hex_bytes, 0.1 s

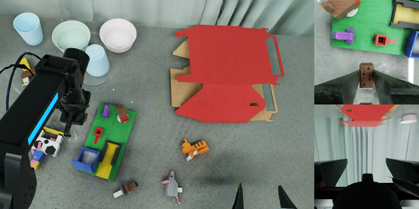R 271 619 82, 3 15 99, -100 1 3, 83. L -149 783 302, 3 100 -2, -13 -1 -99, 23. Camera 853, 8 91 40, 100 -8 0

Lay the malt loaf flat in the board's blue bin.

80080080080080080000084C8597EC7C480A99DDE6
